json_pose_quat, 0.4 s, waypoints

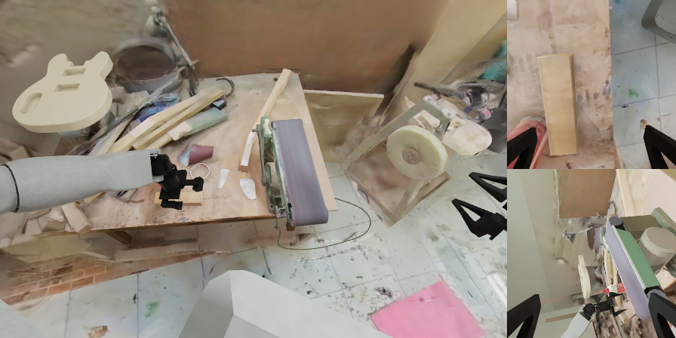R 547 -253 475, 56 79 -26, -15 -21 -97, 89. L 386 476 153, 4 -7 -100, -92 -38 -1, 89. Base. Head 24 58. Camera 128 78 968, 49 21 -85, 40 -92 0
{"right": {"position": [0.547, -0.253, 0.475], "rotation": [0.581, -0.755, 0.241, -0.185], "gripper": 0.089}, "left": {"position": [0.386, 0.476, 0.153], "rotation": [0.020, 0.831, -0.554, 0.036], "gripper": 0.089}, "base": [0.000, 0.000, 0.000], "head": [0.422, 1.008]}

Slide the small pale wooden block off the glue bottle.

{"left": {"position": [0.428, 0.511, 0.055], "rotation": [0.013, 0.834, -0.551, 0.022], "gripper": 0.078}}
